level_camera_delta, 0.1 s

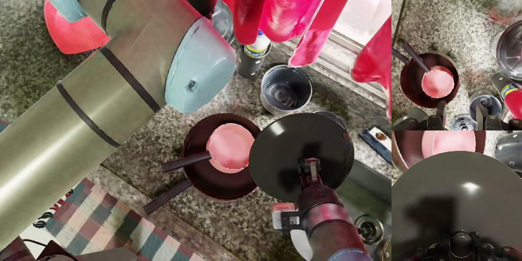R 233 734 134, 7 74 67, -17 -65 74, 27. L 14 534 314, 17 99 -4, 23 0 97, 40. Camera 1108, 0 96 29, 100 0 0

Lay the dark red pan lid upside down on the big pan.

R435476544530507506473 L500500500500500500501
